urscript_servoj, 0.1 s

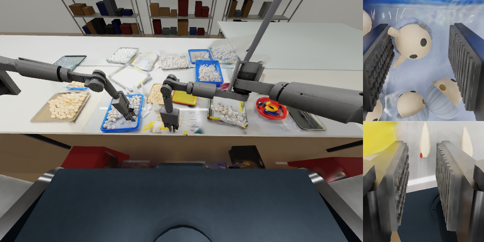R joints -16 106 31 -56 62 90 89, 381 59 16, -2 -1 -100, -23 -97 1, 17. L joints 8 43 4 -108 -87 60 8, 469 336 30, 1 -6 -100, -99 -13 0, 36. Torso joints 11. Base. Head 0 57. Camera 62 2 618, 54 -1 -84, 0 -100 1
servoj([-0.2827, 1.8532, 0.5359, -0.9724, 1.0740, 1.5782, 1.5583]) # right
rq_move(203) # right
servoj([0.1330, 0.7546, 0.0714, -1.8892, -1.5250, 1.0555, 0.1429]) # left
rq_move(142) # left
set_torso([0.011])
set_base([0.000, 0.000, 0.0000])
set_head([-0.0001, 0.9985])

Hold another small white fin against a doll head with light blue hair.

servoj([-0.2726, 1.8527, 0.5218, -0.9620, 1.0914, 1.5668, 1.5602]) # right
rq_move(196) # right
servoj([0.1345, 0.7553, 0.0713, -1.8879, -1.5244, 1.0555, 0.1429]) # left
rq_move(138) # left
set_base([0.000, 0.000, -0.0001])
set_head([-0.0002, 0.9966])
